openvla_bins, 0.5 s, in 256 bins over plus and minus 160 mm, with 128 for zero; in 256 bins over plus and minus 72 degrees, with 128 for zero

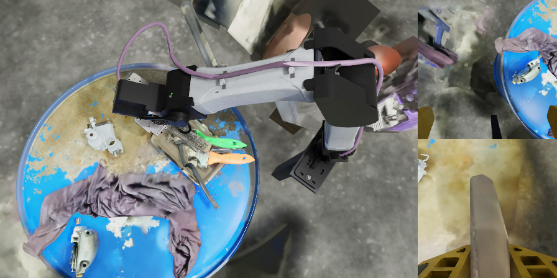R -132 -60 707, -36 -3 93, 58 -79 20, 25. L -315 301 360, -40 -8 91, 60 -78 19, 94. Camera 742, 4 -24 -97

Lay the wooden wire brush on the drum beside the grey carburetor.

128 128 128 128 128 128 0 128 128 128 128 128 128 255
